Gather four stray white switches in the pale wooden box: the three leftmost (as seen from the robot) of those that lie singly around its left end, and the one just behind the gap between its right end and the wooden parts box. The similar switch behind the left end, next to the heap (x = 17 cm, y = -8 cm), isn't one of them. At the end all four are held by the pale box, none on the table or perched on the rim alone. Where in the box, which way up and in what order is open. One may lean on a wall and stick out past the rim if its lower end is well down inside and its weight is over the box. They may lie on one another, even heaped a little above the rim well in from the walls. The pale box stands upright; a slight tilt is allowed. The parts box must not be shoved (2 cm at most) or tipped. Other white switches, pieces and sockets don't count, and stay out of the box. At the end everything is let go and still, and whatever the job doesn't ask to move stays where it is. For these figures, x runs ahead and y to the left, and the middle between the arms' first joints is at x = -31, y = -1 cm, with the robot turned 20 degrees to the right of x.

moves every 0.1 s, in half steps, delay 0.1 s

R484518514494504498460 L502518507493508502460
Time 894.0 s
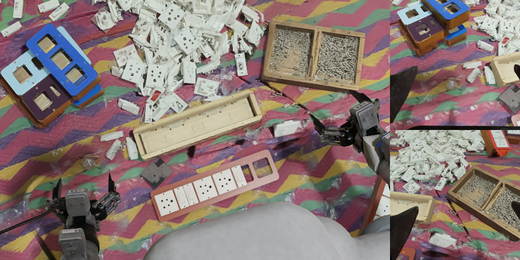C579 R574805327459559569586501550102e631716199 L444808287491560580599501511101e459729143

R468538526486508496460 L505536514487516503460
R455540535486510496460 L503540519486518505460
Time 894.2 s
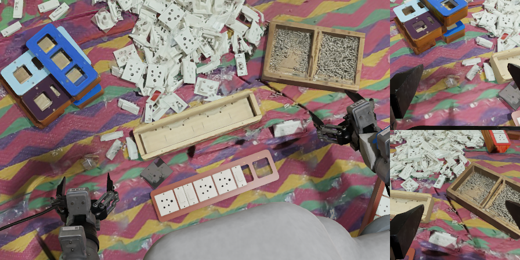C579 R572808328462563568588501548081e630719201 L445811287494563578600502507081e457730145

R455540535486510496473 L503540519486518505465
R455542535486510496485 L505542520484518504477e439528539
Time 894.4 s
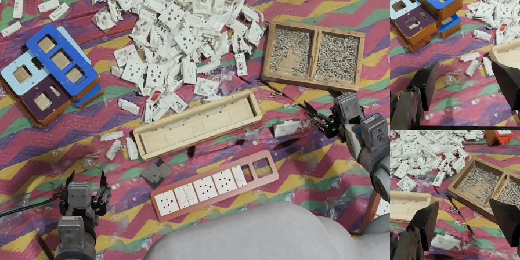C579 R567814332466568565590502544051e627727206 L446816289499568574600504498048e450734149

R457542536486510496494 L503542519484518504489e438528543
R455542535485510496500 L505540520485518502500
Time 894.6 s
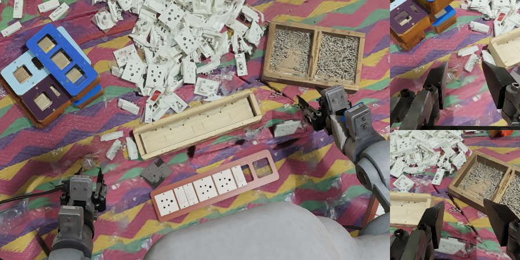C579 R564817335469571563591503541046e624733209 L446819291502571570600505493038e446736152

R457542536485510496500 L503542518484518504500
R455542535486510496500e469552566 L501542519486518505500
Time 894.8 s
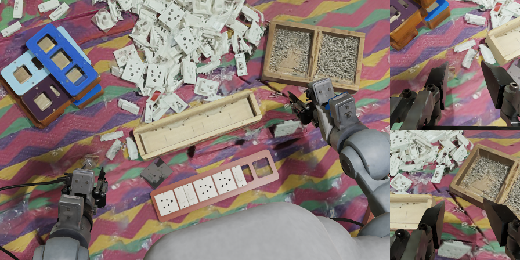C579 R560822338473575560593503537045e620739214 L446823292506575566599505486037e440739157

R458544534486510496500e472546571 L503542519486518505500
R459546535485508494500 L501544519484518504500
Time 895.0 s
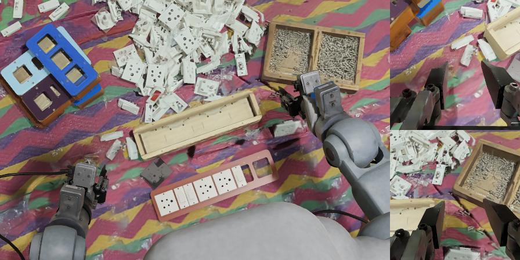C579 R555827342477580556594504533045e615746222 L447829294509579560597505478037e435742163

R458546534485510496500 L503542519484520504500
R457544536485510496500e490522599 L501542519484518504500
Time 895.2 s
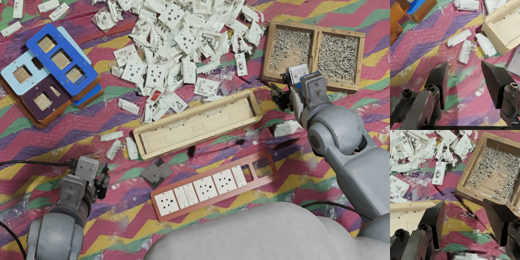C579 R550832345481583552596504528045e612750230 L448833296513583555595505470037e430744169

R461546535485510494500e497512609 L502542517484518504500
R463546536486508492500 L502544517484518504500e452510570
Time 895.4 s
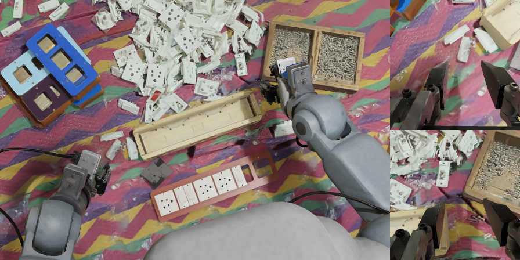C579 R546837349484586548597504524045e610752240 L448837298515586549593504464037e426746175

R460546533486508492500 L499544518484518506500e453508572
R464542532487508494500 L502540517486518505500
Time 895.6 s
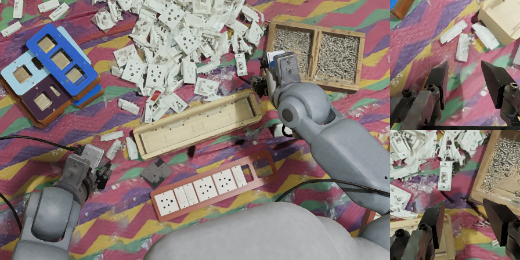C579 R542841352488589544598503521045e607754249 L448842299517589543591503458037e421747182

R472536528489506495500 L500534515489514503500
R482530522491506495500e473502559 L497528510491510504500
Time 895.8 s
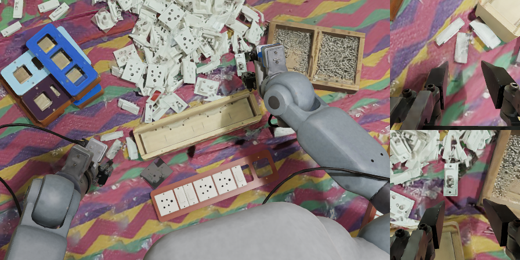C579 R539845355490591540598503518045e604755256 L449845301519590538588502453037e417746189

R488518513495504496500 L496516505493506504500e439472556
R491514512497502497500 L499514504493506502500e451474551
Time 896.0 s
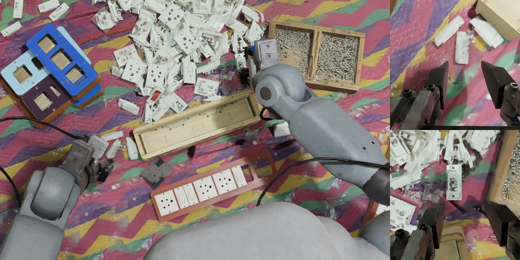C579 R537847356492592538599502517045e601755260 L449847302519591536587501452037e411744194

R487516509494504498500e493492540 L497516503495510505500e477490537
R489516509494504498500e499488548 L499516504495506503500
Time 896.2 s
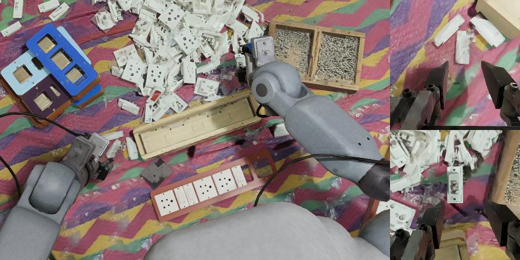C579 R535849356492593536599503515045e600755263 L449848302519592533586501448037e407742199

R498512514 L499512504496504501500
R497512510497502497500 L496510505496504501500
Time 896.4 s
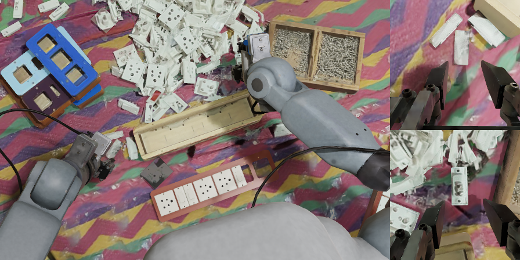C579 R535850358493593536599501515045e600754266 L449850303519593532585501447037e406742202

R492512506 L497510503
R490510508496502499500e501484542 L497510503498504501500
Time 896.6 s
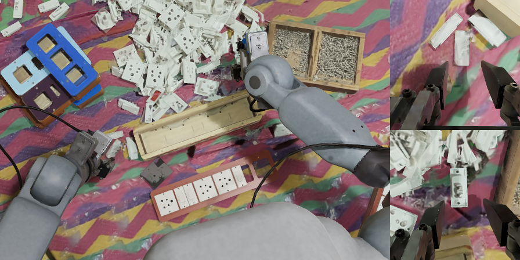C579 R534851359494594535599501514045e599754269 L449850303519593530584500446037e406742203

R494510507e508478548 L499510502496504501500
R505502512 L501504504
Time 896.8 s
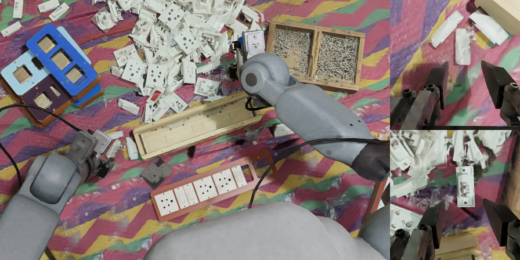C579 R533852359494594533599501513045e599753272 L450852303520594529583499445037e405741205

R504502501
L496502499
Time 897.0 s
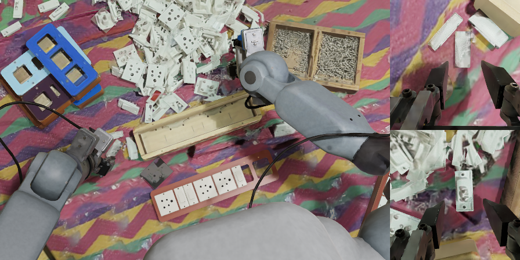C579 R533852360494594533599501513045e599752274 L450851303520594529583499445037e405741206

hold
hold
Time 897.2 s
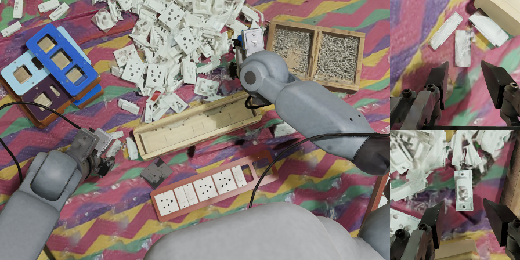C579 R533852360495594533599501513045e599752274 L449852303520594528583499445037e405742207

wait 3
R499526510500504500500 L508526510
R499552520 L516550523
R499554518e473494536 L517552521
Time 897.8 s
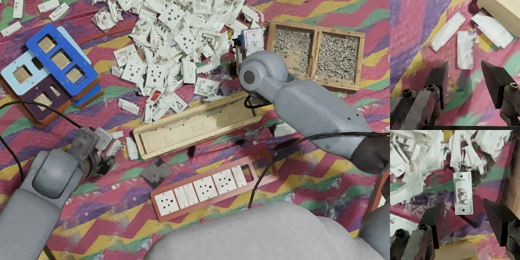C579 R532857361494594534599502512045e597752275 L451856306520594529583499445037e407743209

R504546516e481490538 L508544515
R503524511499500498460 L502526507499500502462
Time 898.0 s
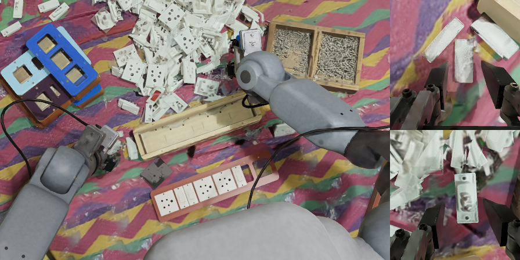C579 R533861363495594534599501512045e595752278 L451861307519594528583500445037e409746211

R501508502499500498460 L504508501500502500462e497498510
R498500501500500500467 L501500502502502501475e492494506
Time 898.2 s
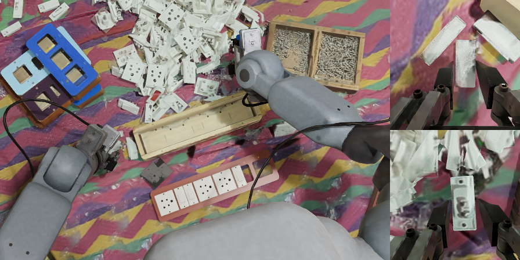C579 R533862364496594533599500511023e594751280 L452862307520594528583499444020e410746213

R498500499500500500478 L498500501502500501480
R498500499500500500478 L502500501500500500480
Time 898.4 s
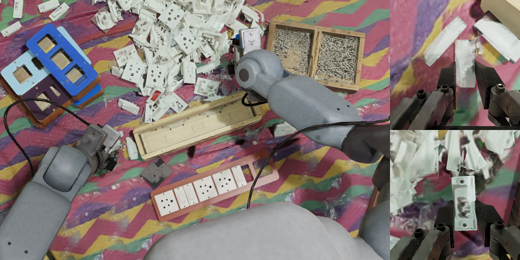C579 R533862364496594533599500511023e594751280 L452862308519594529583500444020e409746213

R498500499500500500478 L501500498500500500480
R496472499 L502472501
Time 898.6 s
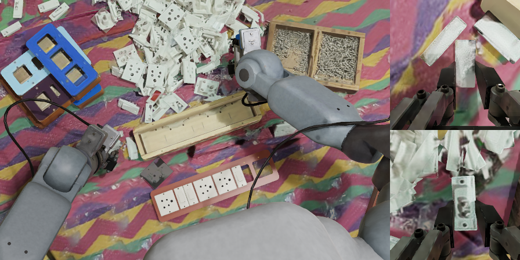C579 R533862364496594533599500511023e594751280 L452862307519594529583500444020e409745213

R496444499 L502444501
R490428485501482502490 L524428511502518499490
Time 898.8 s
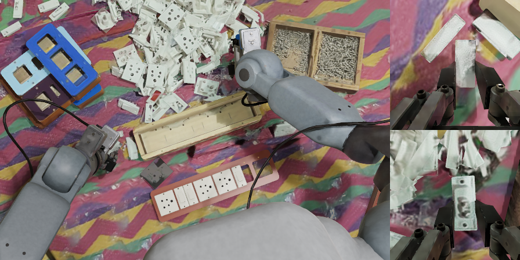C579 R534858363497595533599500511023e597750279 L451857307519594528583500445020e407744212

R485430463501466502490e579452515 L546430513502534499490
R490460468502476501490e553462517 L534458513502524501490
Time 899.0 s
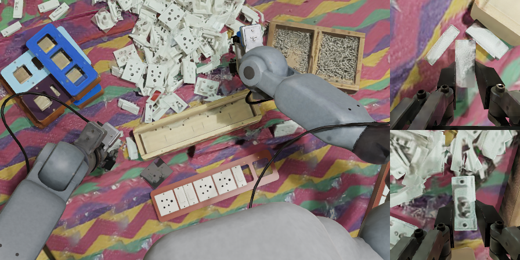C579 R533852361494594532598500519023e601748279 L454852307521594526578500438020e405742213

R488484491502490501490 L512484508500508500490
R490496499
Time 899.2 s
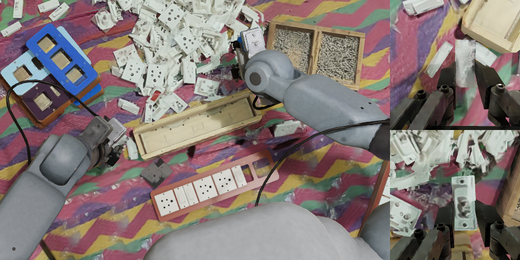C579 R532849358492594532597500525023e606745281 L457848309523594525574500433020e402739216

R498498501
hold
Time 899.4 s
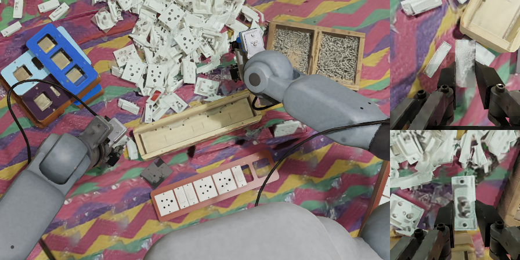C579 R532849358491594532597500526023e606745281 L457848309523594525574500433020e402739217

hold
R496498491500486500490 L524502504502514501490
R495498482500470500490 L547502509500528500490
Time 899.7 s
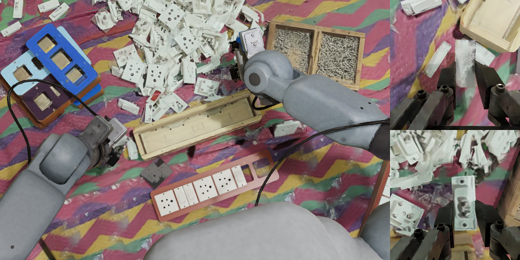C579 R531849357490594532596501529023e607744281 L458849308524594524571500430020e402739219

R498500479500464500490e537454533 L563500513501534498490
R498498477500464500490e533448540 L557498518502534501490
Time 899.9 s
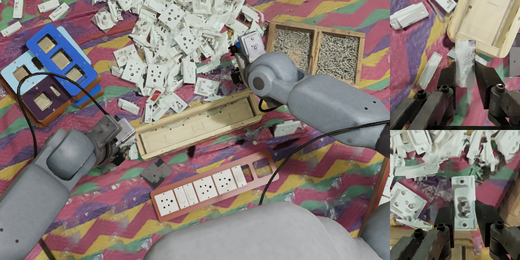C579 R531849355485594530591501542023e610740284 L465849310527594521562500421020e402739224

R499498479500464500490 L556500513500534500490
R496498478500464500490 L560500514501534498490
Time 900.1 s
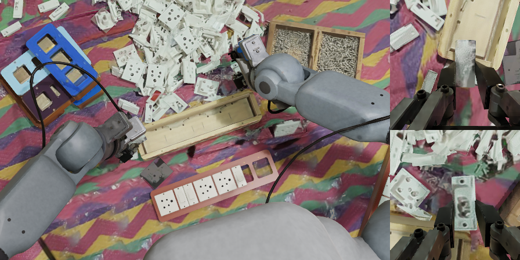C579 R531849353482594528586501551023e613737287 L469849310529594518554500416020e403738228

R498500477501464498490 L546510513500534500490
R498498477500464500490e512454539 L537520508500534500490
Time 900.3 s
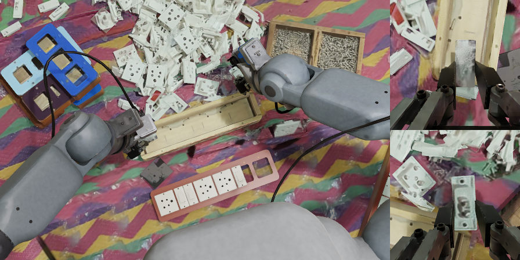C579 R530849351479594526579501562023e615733289 L475849312532594515543499410020e405738234

R498498477500464500490e509450542 L519542507501520502490
R501498482502464499490 L506558502
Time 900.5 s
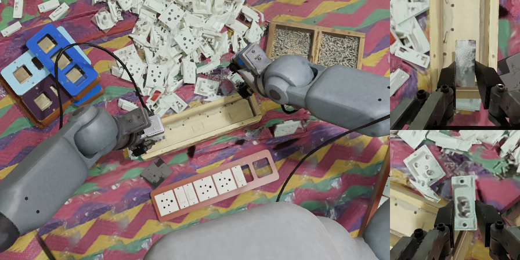C579 R530849348475594523570501571023e616729292 L478851313533594512533500406020e407739239

R496500476500464500490 L502550494
R498500477500464500490 L499532496
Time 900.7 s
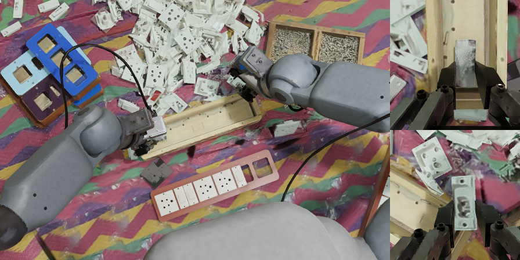C579 R529849344472594518557501582023e617725295 L478858312532594511532500405020e410741240

R501500482501466498490e498466531 L502514501500500500514
R501500480501466498490e493466531 L504508499501500498509
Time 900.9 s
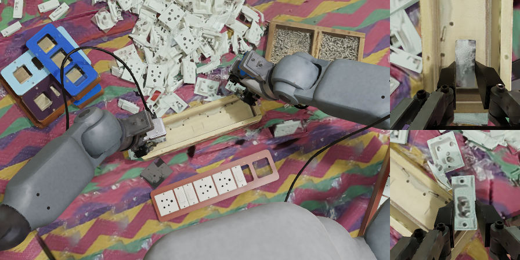C579 R529849343470594516548501587023e617723297 L478859313532594511533500405021e410741240

R501498482501466498490 L504474499501500498506
R503500482500468500490 L504442499e473476499
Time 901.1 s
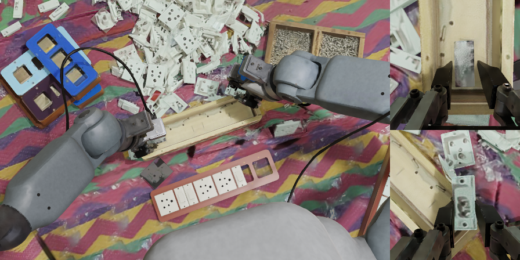C579 R528849339468594510534501594023e616719301 L477859312532594511533500406028e409740240

R501500490500480500490 L507446506
R503502488501478498490 L496468505
